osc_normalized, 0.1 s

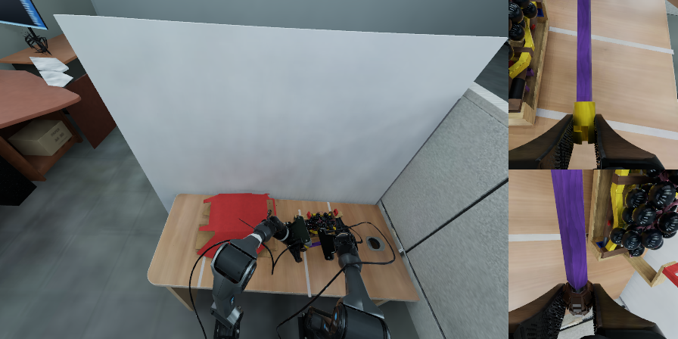R 288 -278 131, 50 -34 -79, 86 27 43, 24. L 254 -117 93, 4 -66 -75, -98 -18 11, 19. Camera -120 79 924, 69 3 -72, 8 -100 3

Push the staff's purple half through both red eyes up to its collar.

[0.004, -0.017, 0.005, 0.000, 0.000, 0.000, 1.00, -0.002, -0.002, 0.001, 0.000, 0.000, 0.000, 1.00]
